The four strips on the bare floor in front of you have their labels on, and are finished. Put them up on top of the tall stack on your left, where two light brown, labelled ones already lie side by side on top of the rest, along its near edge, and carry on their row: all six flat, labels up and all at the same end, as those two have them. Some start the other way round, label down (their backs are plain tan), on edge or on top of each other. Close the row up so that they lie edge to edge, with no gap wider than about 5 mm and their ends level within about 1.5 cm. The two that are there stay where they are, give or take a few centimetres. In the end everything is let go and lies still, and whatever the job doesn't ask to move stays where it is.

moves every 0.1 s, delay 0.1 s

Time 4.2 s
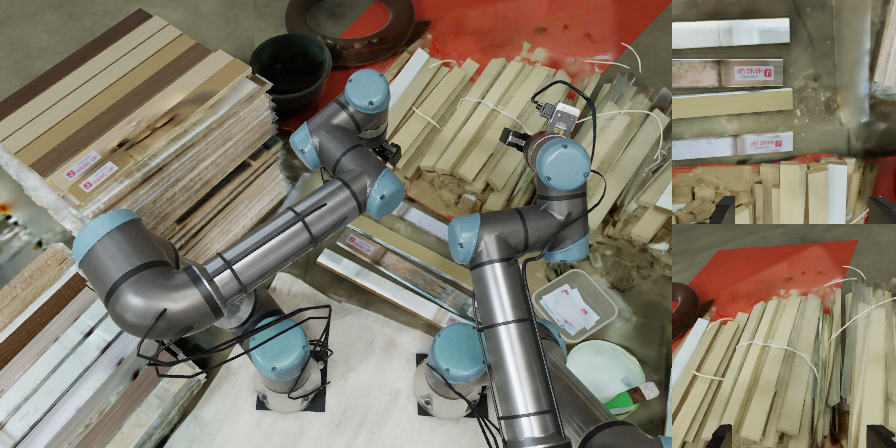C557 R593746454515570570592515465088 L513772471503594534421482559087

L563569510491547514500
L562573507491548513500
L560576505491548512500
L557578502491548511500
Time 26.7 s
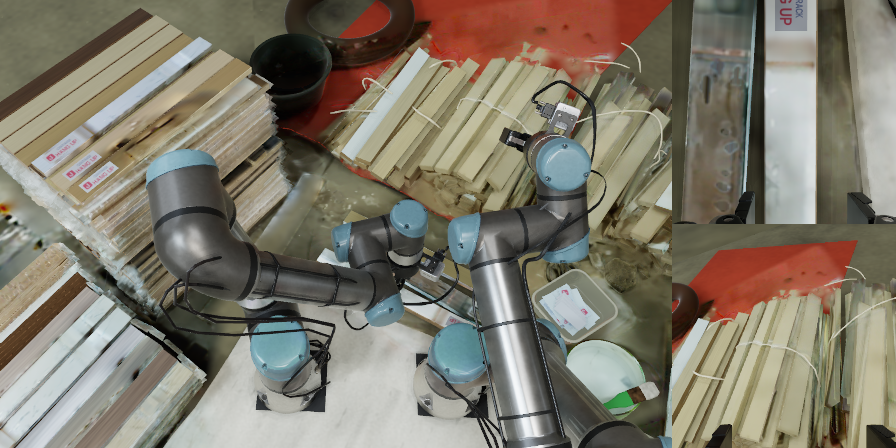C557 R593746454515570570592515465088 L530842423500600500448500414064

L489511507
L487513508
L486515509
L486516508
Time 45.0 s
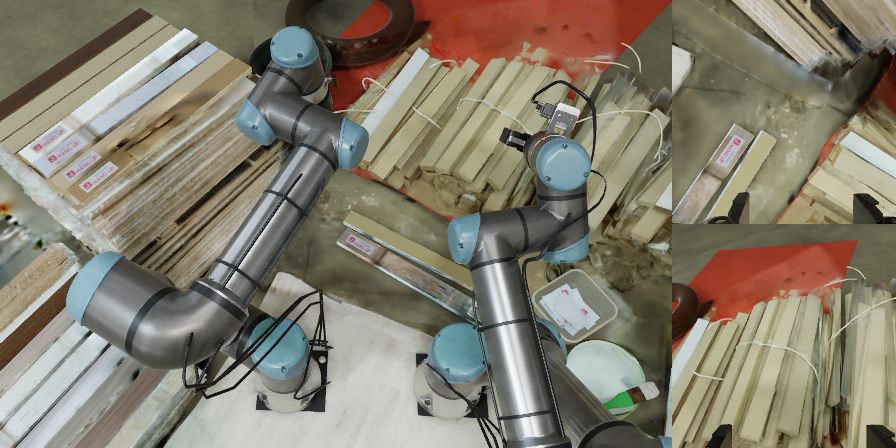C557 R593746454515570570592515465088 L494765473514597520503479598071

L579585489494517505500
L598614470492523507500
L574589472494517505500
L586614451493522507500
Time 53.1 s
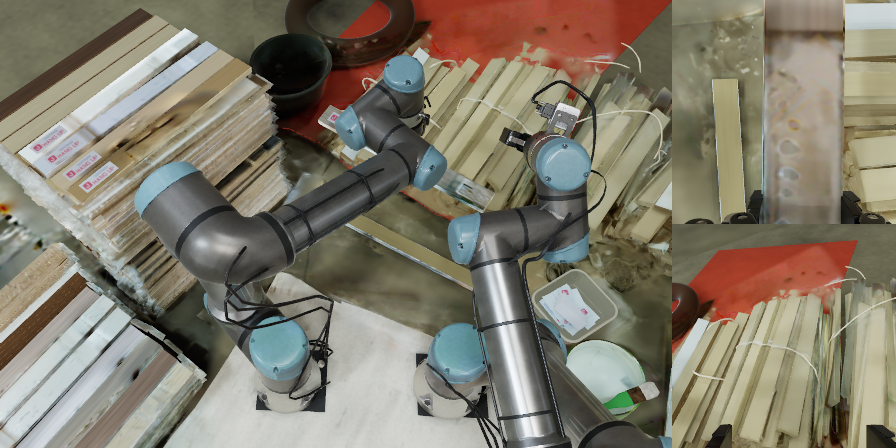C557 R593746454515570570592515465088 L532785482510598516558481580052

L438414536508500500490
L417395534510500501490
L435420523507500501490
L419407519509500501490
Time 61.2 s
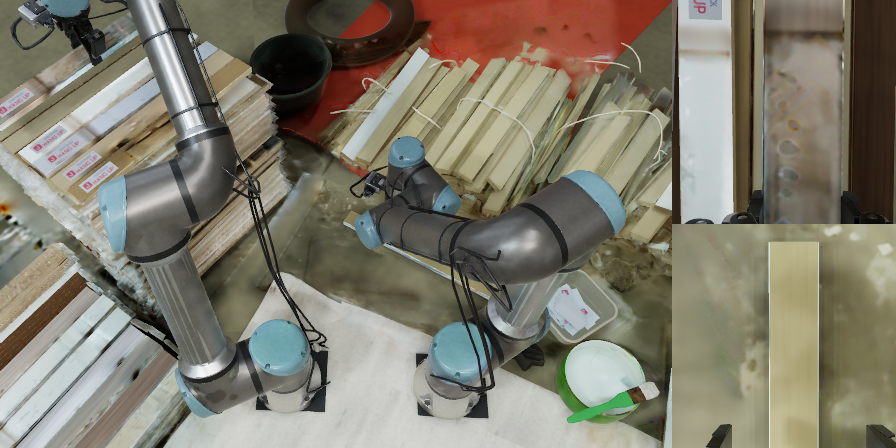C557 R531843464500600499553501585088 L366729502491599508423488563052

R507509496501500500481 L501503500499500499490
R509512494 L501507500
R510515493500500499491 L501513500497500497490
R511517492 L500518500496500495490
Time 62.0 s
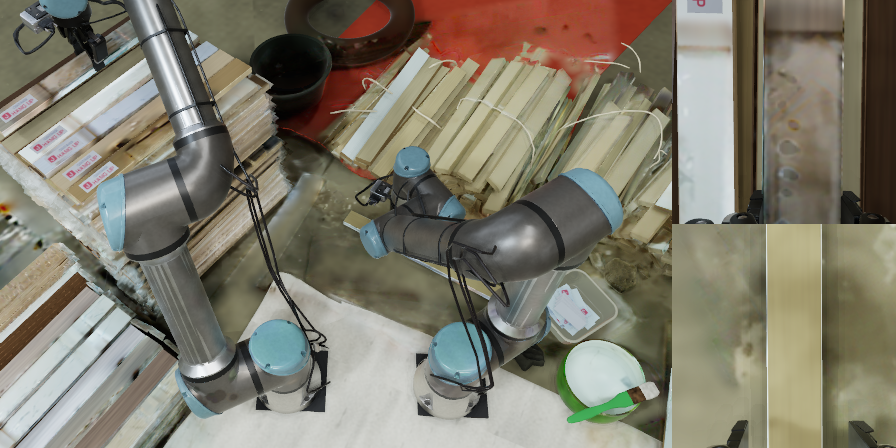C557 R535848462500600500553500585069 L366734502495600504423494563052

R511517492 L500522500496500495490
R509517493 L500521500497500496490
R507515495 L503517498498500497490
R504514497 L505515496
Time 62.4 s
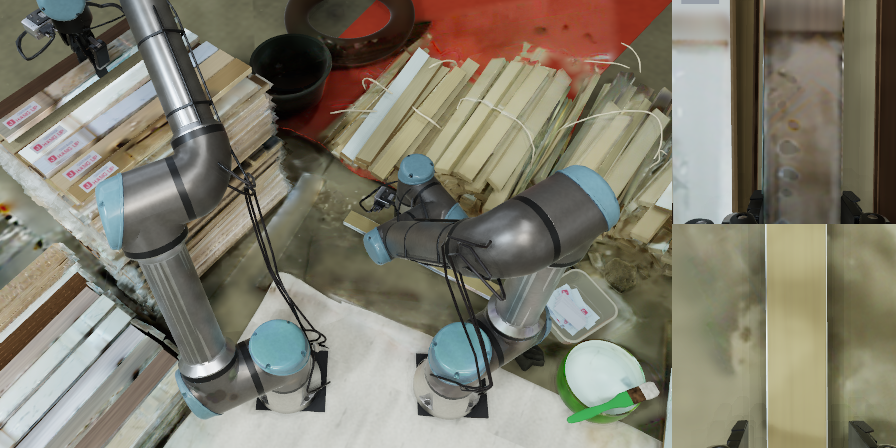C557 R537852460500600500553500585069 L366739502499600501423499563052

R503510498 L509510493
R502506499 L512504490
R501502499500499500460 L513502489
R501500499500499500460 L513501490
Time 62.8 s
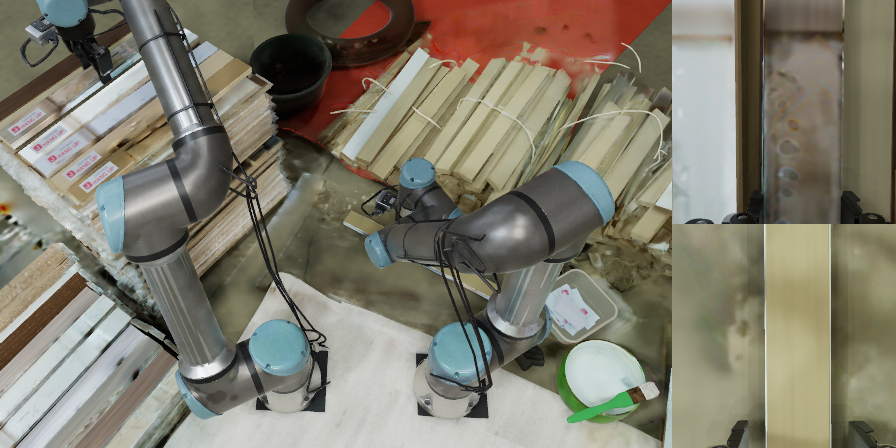C557 R538855459500600500553500585069 L368742501500600500423500563052

R501499499500499500460 L510500492500500500514
L507500495500500500508
R500496499500500500460 L505500497500500500508
R500494499500500500460 L503500499500500500508
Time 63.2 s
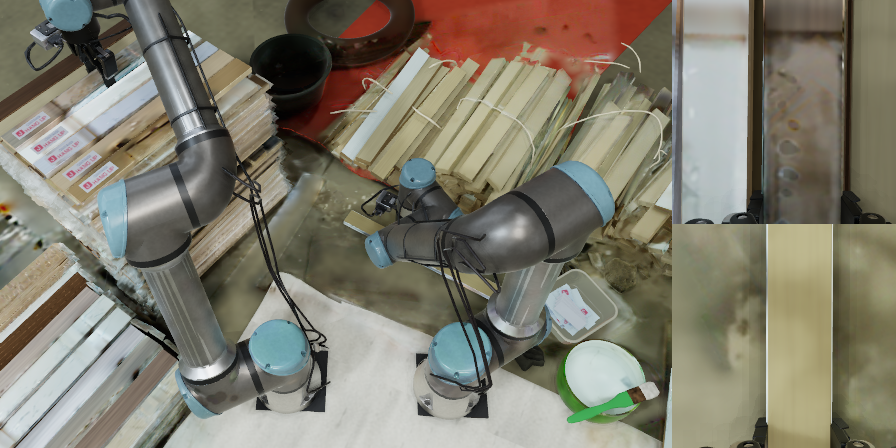C557 R538855459500600500553500585042 L370742499500600499423501563052

R500490499499500501460 L502497499500500500507
R500485500498500502460 L501495500
R499482500494500504490 L500490500
R499479499490500506490 L500486500
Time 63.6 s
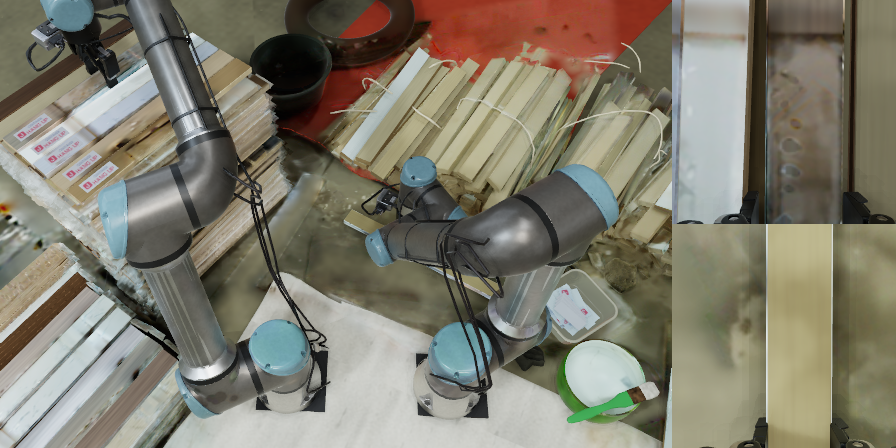C557 R538853459500600499553501585042 L371741499500600500423500563059

R499479499486500509490 L500485501
R499478498483500511490 L499484501
R499479498481500512490 L499482501501500501500
R499479498479500513490 L499482501502500502500
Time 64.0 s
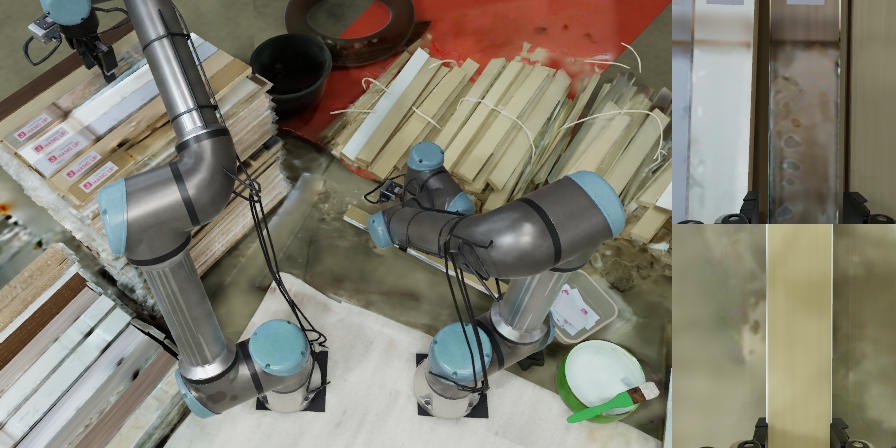C557 R538848459493599489552513584042 L371737498500600500423500563059

R499480498479500514490 L499481501502500503500
R499479498478500514490 L499481501503500504500
R499481499480500513490 L499483501503500504513
R499483499482500511490 L499484501503500503513
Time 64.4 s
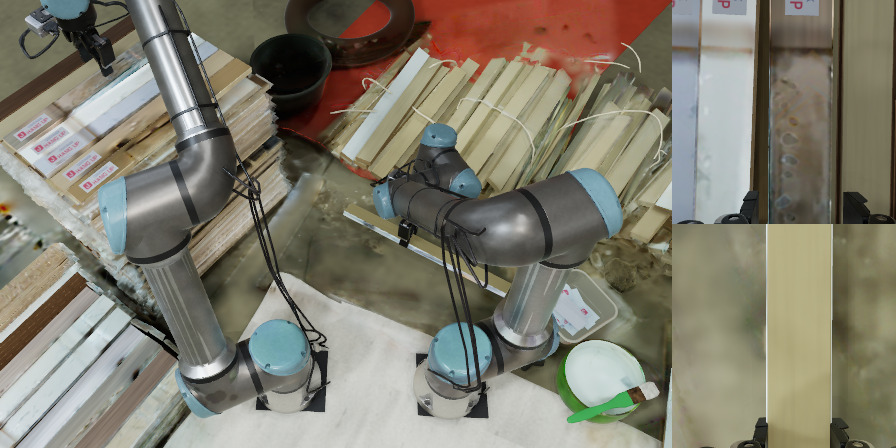C557 R538843458483594471550533580042 L371733499498600502423497563059

R499487499487500508490 L500487501502500503513
R499492499492500505490 L500491501502500502513
R500495500495500503490 L500495501
R500498500 L500497500
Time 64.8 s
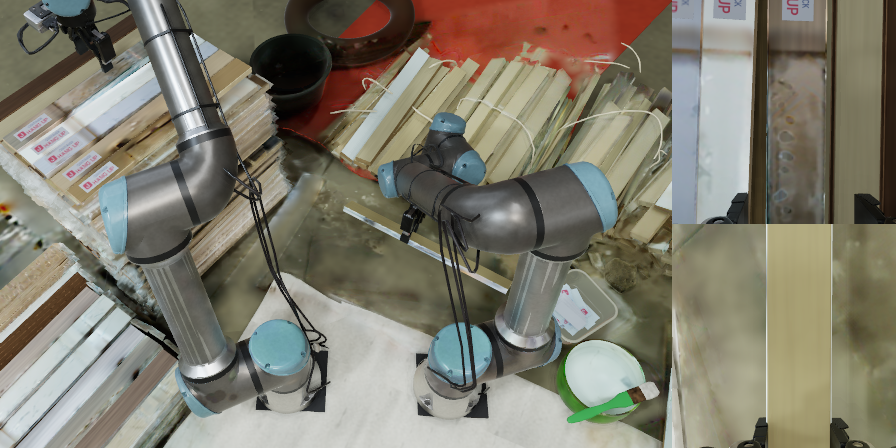C557 R537840458476589460547546575042 L371730499496600504423494563072

hold
hold
hold
hold
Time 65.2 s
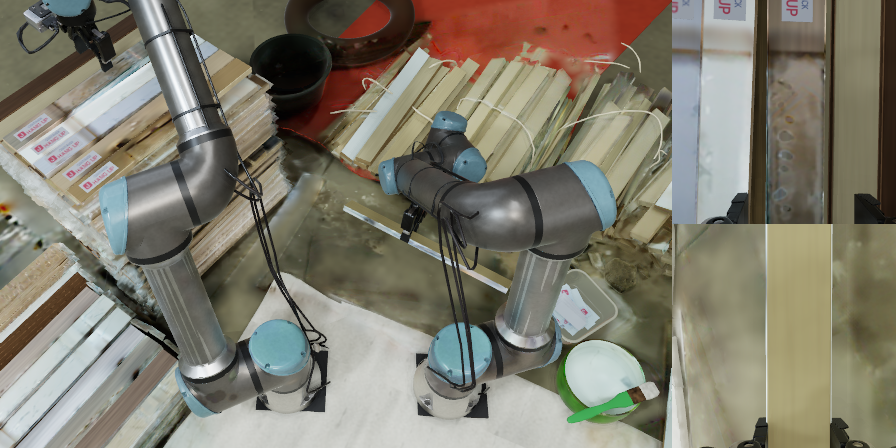C557 R537839458475588459546548574042 L371729499495600504423494563072

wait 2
R498499500500501501490
R493495502500503503490
R484489505500507506490
R474481510500512510490
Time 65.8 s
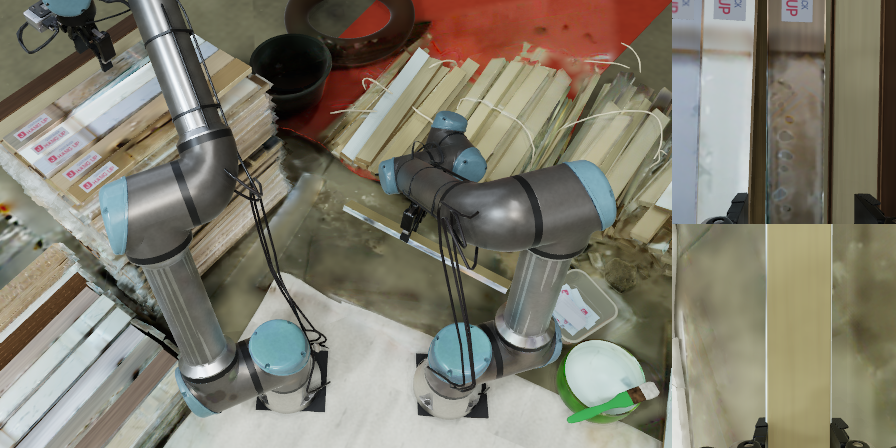C557 R537839458474587459546549574042 L371729499495600504423493563072

R464470515499517514490
R455459520498522518490
R448447525496525522490
R443433529495528526490
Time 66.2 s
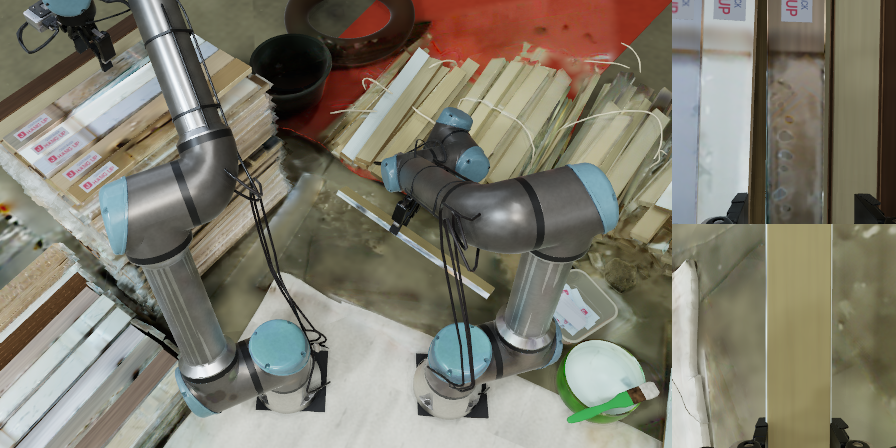C557 R527832462457582463551556565042 L371729499495600504423493563072

R442419532493529530490
R443405535491530534490
R447391535489529537490
R453378535487527540490
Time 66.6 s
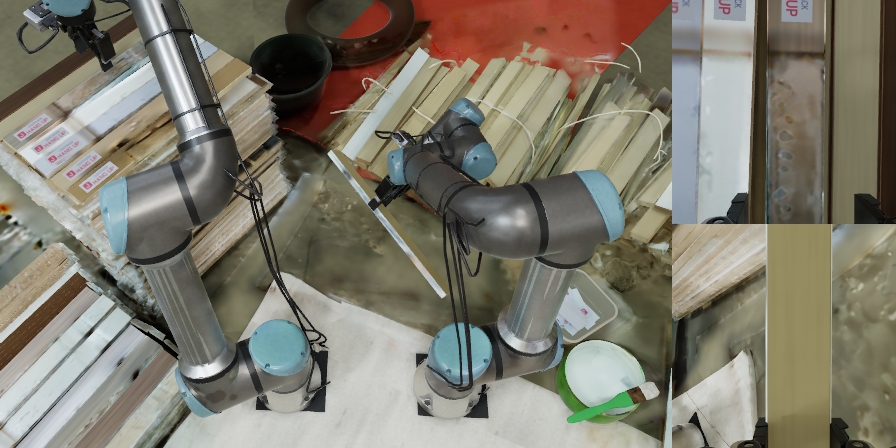C557 R515816468433569471550570551042 L371729499495600504423493563072

R467402526490520531490
R475395523489517532490
R483387520488515534490
R490373518487513538490
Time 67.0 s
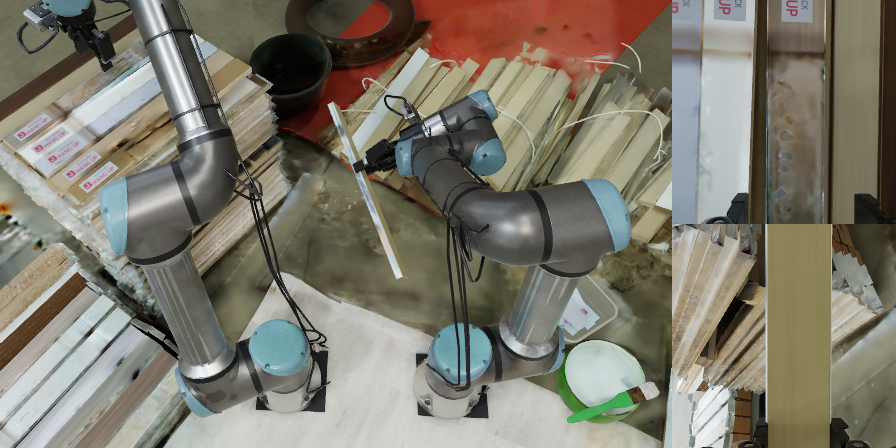C557 R505790476412544480535587535042 L371729499495600504423493563072

R495397513490510530490
R502390509489507532490
R510387504489505532490
R517379499488502535490
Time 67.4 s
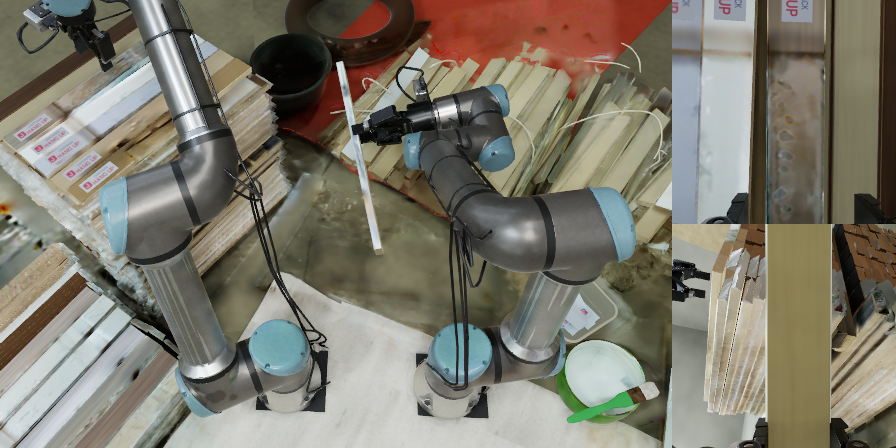C557 R503761480402513487510597522042 L371729499495600504423493563072

R525376495488500536490
R531380490489497535490
R535389486490495532490
R536402483492494528490
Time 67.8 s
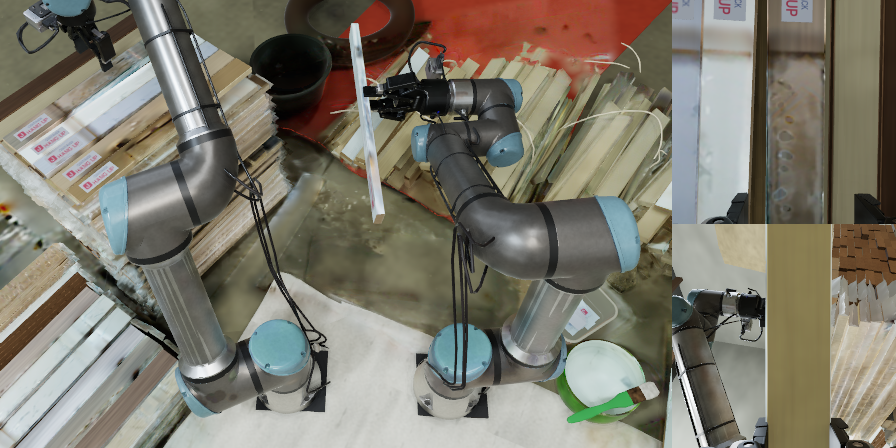C557 R508735479402486488484598513042 L371729499495600504423493563072

R534417482494494524490
R529434483495494519490
R522453487497495514490
R515470491498497509490
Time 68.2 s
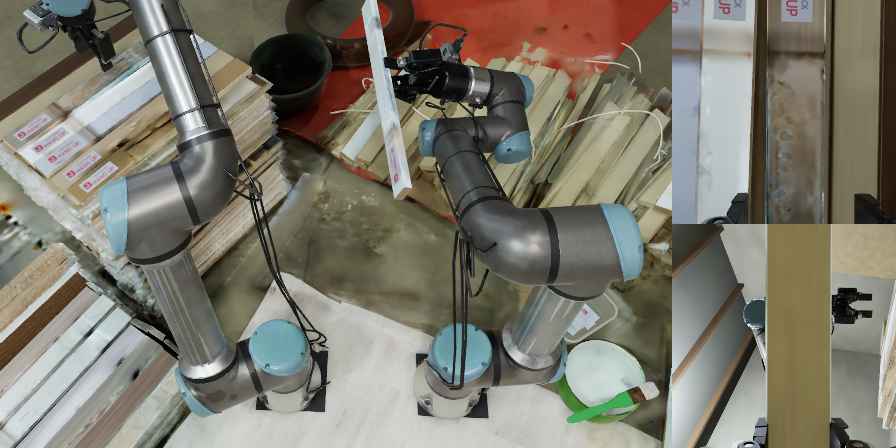C557 R516715476408465485464593505042 L371729499495600504423493563072

R509482494499498505490
R505490496
R502494497
R501497498
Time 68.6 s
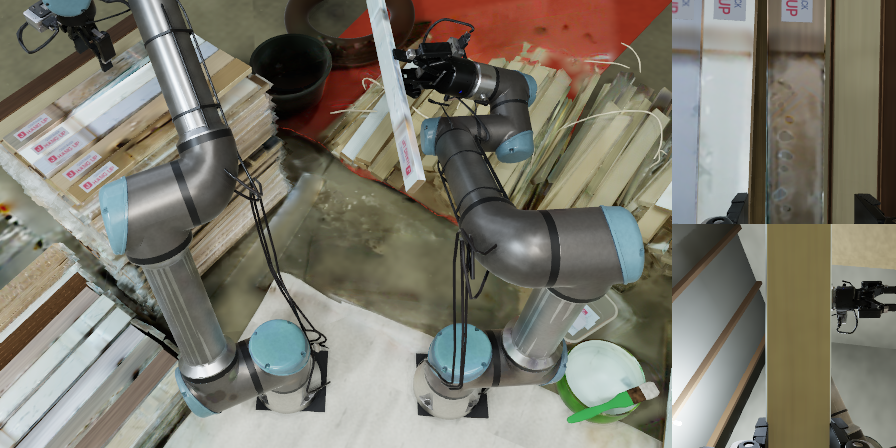C557 R519709474410459484458591503042 L371729499495600504423493563072

R501498498
R500498499
R500499499
hold
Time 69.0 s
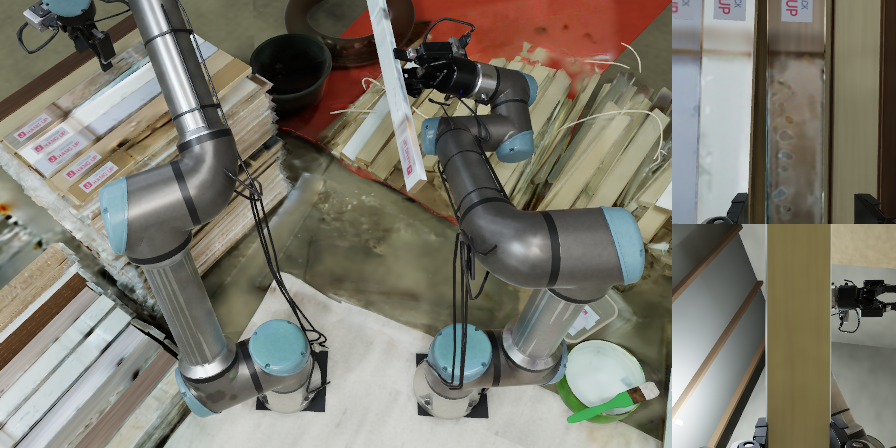C557 R519709474410459483458591503042 L371729499495600504423493563072

hold
L504499502500502499500
L515497508502506498500
L534494516506513496500
L558490524510522494500
L583485531515531492500
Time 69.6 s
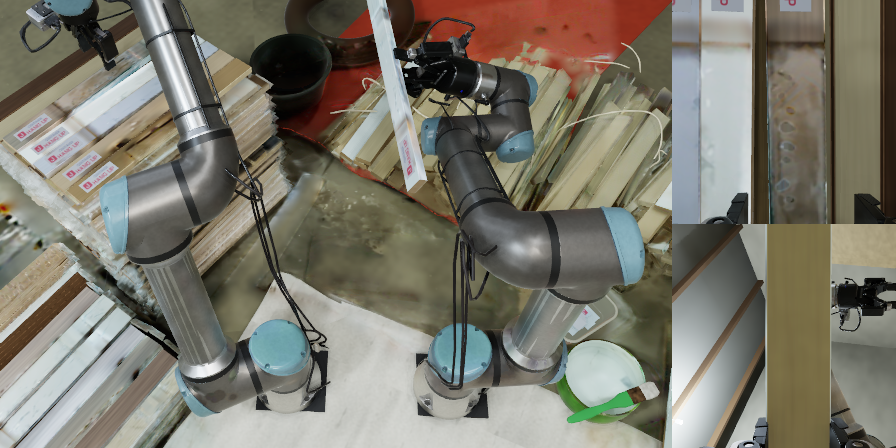C557 R519709474410459483458591503042 L374729501497600506426494567072

L608479533520540490500
L631475532524548489500
L607479523520539491500
L621476517524544491500
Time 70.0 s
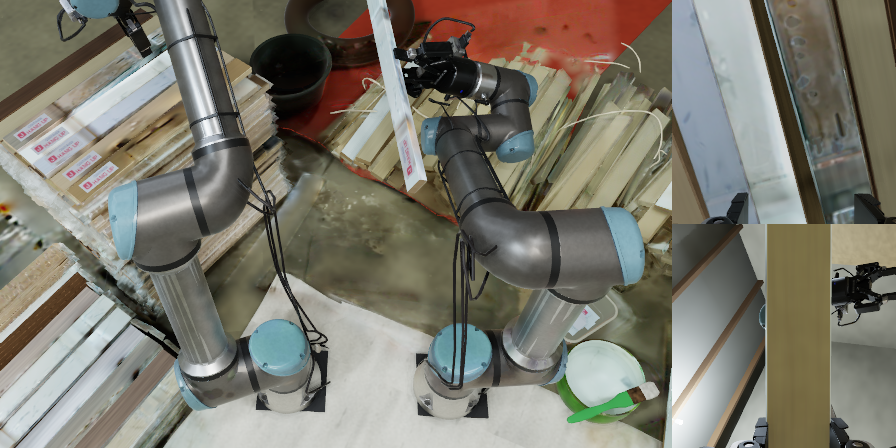C557 R519709474410459483458591503042 L397725509509598520448488584072

L634474507527550490500
L609478503523540492500
L626475492527547492500
L638473479531552491500
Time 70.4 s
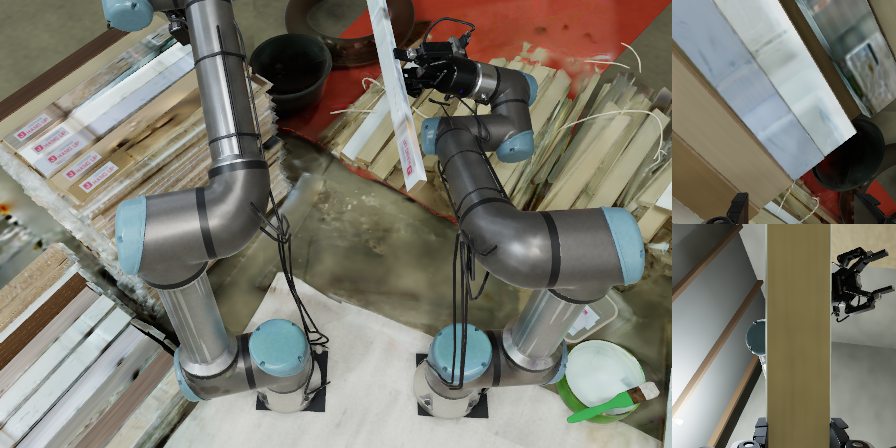C557 R519709474410459483458591503042 L426720512526591532480473594072

L612478479526543493500
L624476464531549492500
L629475449535552491500
L603480455528542492500
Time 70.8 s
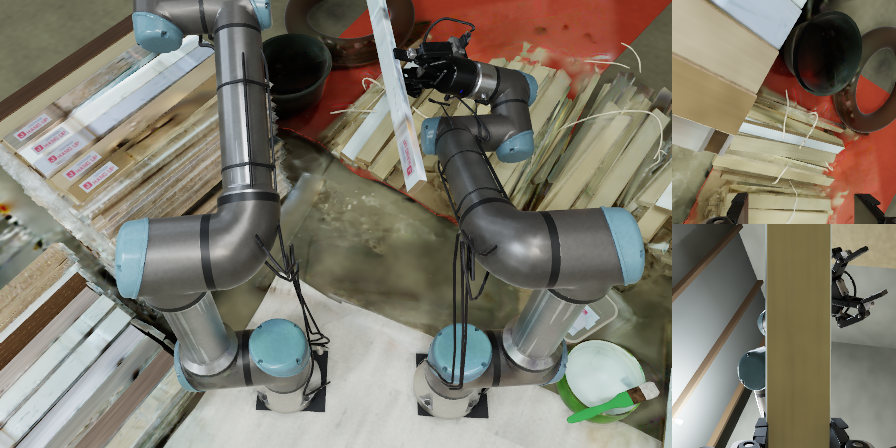C557 R519709474410459483458591503042 L459714507548579539517448584072

L608479440532546491500
L606480428535547490500
L582485439528537492500
L582486428531539491500
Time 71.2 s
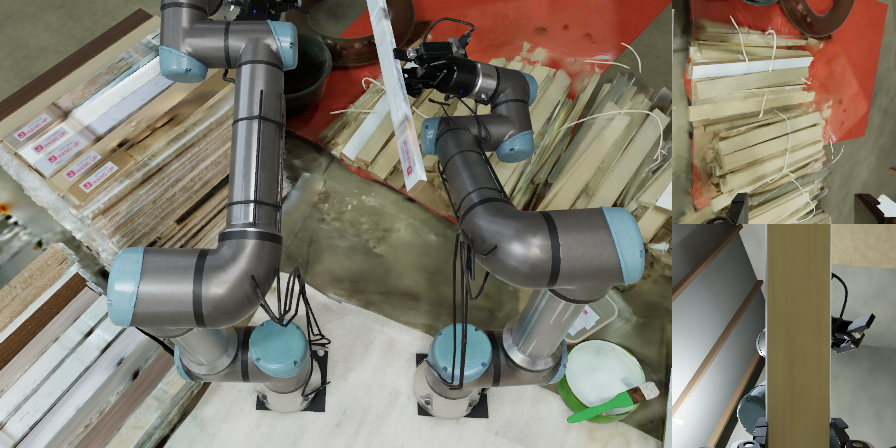C557 R519709474410459483458591503042 L482710495566566536538430560072

L576488422531539491500
L572490415532539490500
L563492416531537490500
L550494425527531490500
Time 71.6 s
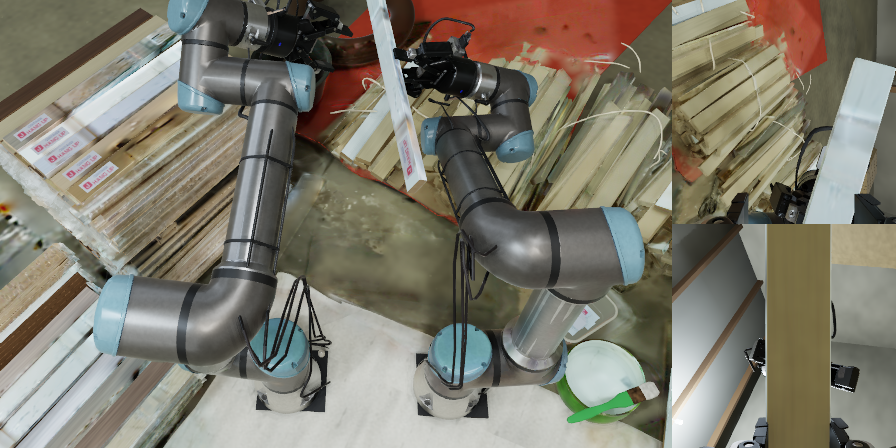C557 R519709474410459483458591503042 L501707478581552528546415526072

L535496442520523492500
L522497461513515495500
L512498476508509497500
L506499487504505498500
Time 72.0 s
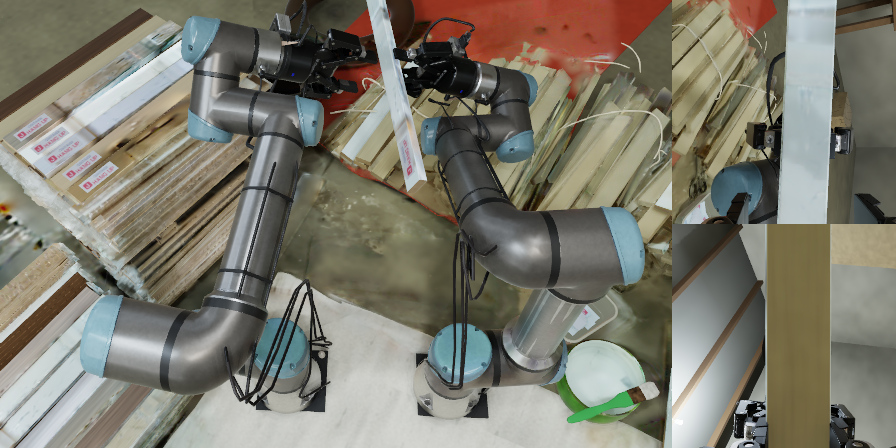C557 R519709474410459483458591503042 L511706462589542518543410499072

L503499493502502499500
L502499496
L501499497
L501499498
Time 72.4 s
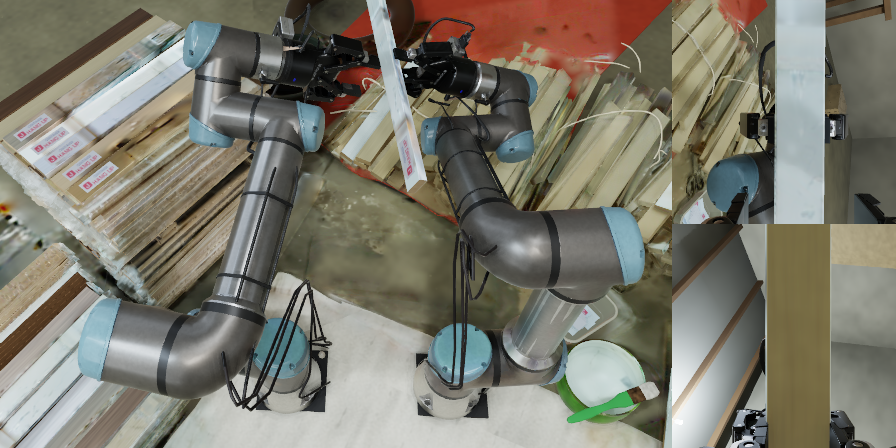C557 R519709474410459483458591503042 L512706461590541517542409497072

hold
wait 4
L502501501
L505503502
L510505503
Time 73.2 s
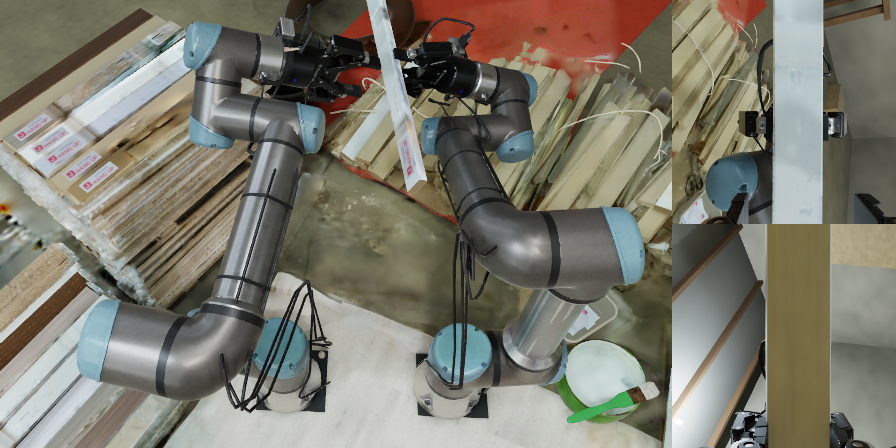C557 R519709474410459483458591503042 L512706460590541517542409497072

L514507503
L517508504
L518509504
L519509504
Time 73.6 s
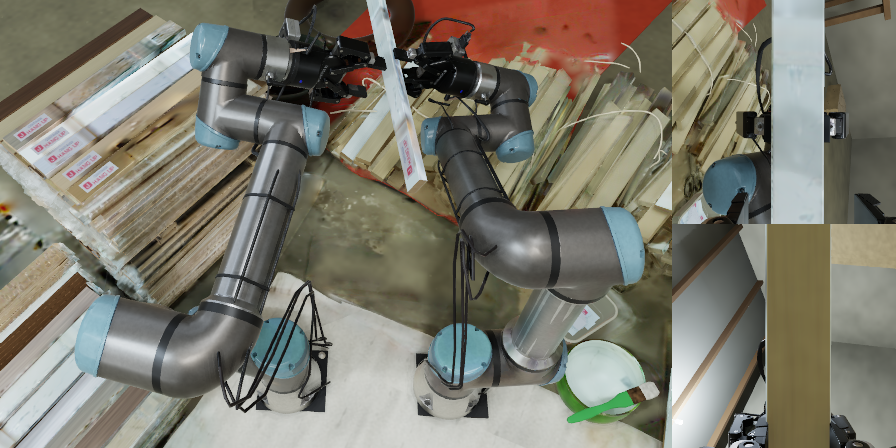C557 R519709474410459483458591503042 L515707461590541517542409497072

L519510504
L518510504
L518509504
L515508503
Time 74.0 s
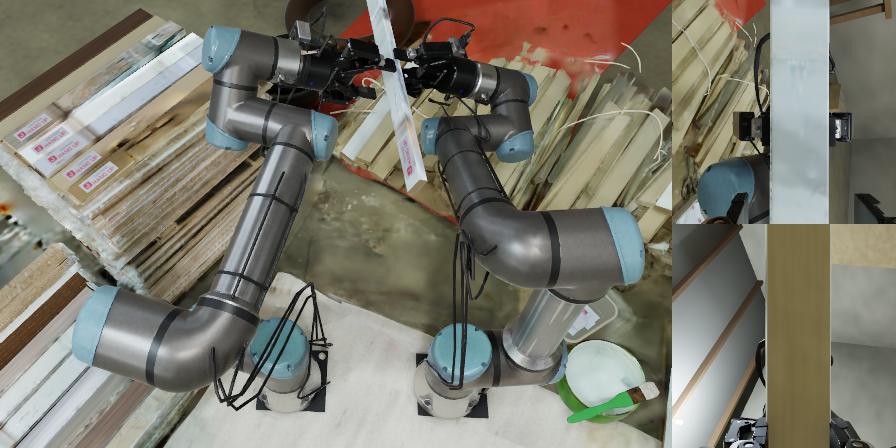C557 R519709474410459483458591503042 L519709462590541517542409497072

L513507503
L509505502500500500460
L505503501500500500460
L503502501500500500460
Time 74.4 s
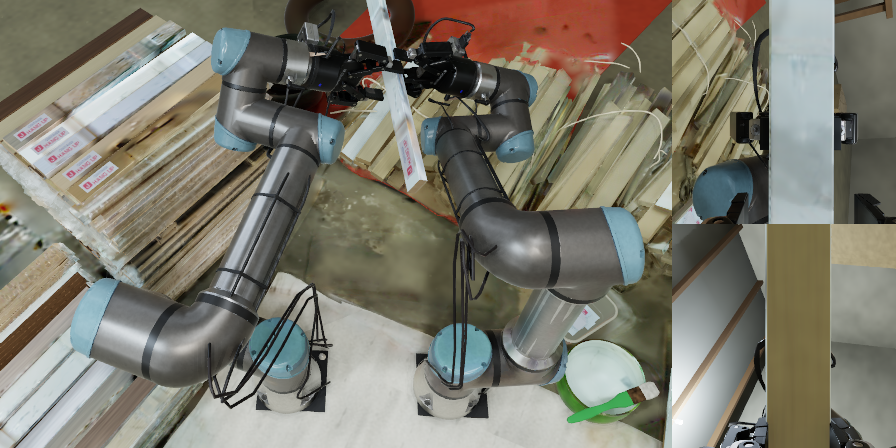C557 R519709474410459483458591503042 L522711462590541517542409497072

L501501501
L501501501500500500460
L500501501500500500460
R500500500500500500527 L500501501500500500460
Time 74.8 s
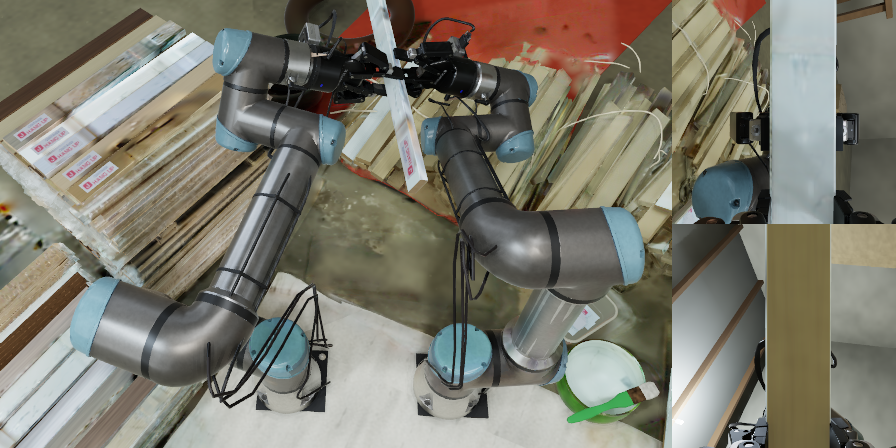C557 R519709474410459483458591503042 L523711462590541517542409497042

R500500500500500500527 L500501500500500500460
R500500500501500500527 L500501500500500500460
R500500500501500500527
R504502501501500500526 L498500500
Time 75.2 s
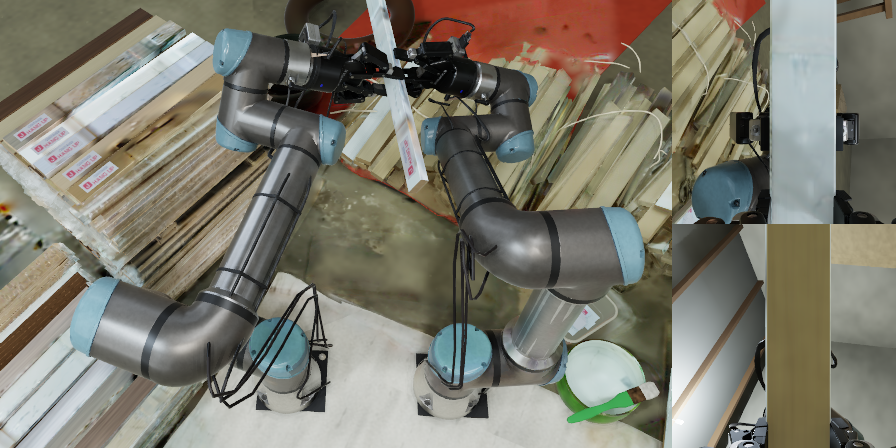C557 R519709474410459483458591503050 L523711463590541517542409497042

R507504502500500500510 L496498499
R512506503 L491495499
R516507503 L487493498
R519508504 L485489497499500505490
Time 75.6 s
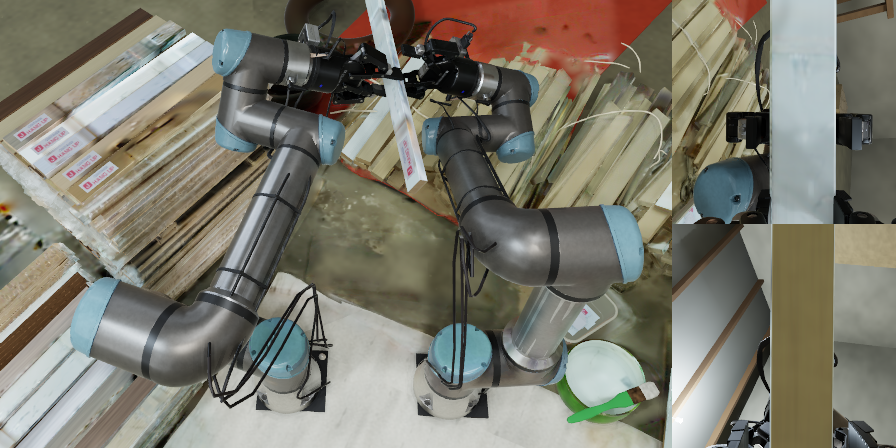C557 R520709474410459483458591504068 L522711463590541517542409497042

R521508504 L484486496499500509490
R519502503 L487484496498501515490
R516495503 L489483497497500520490
R511487502 L491483497496501523490
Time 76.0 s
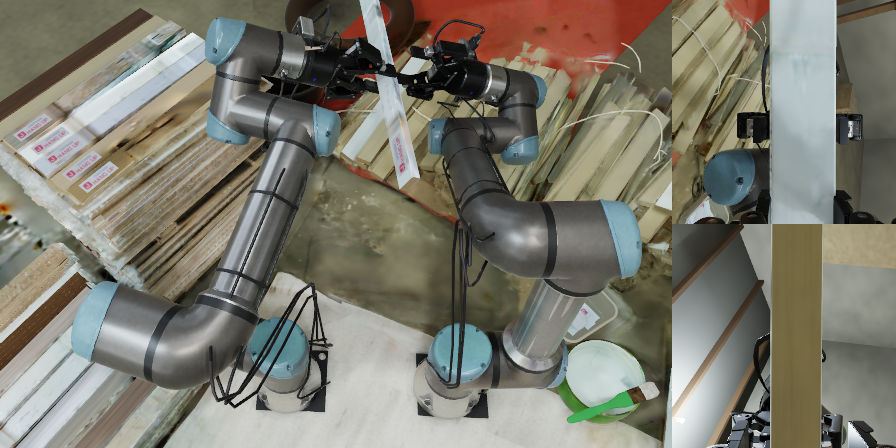C557 R525711475410459483458591503068 L519708462587547517548412498042

R507482501 L493484498496501525490
R504478501 L494484498495501526490
R502476500 L495484498495500526490
R501475500 L495483497495500526490
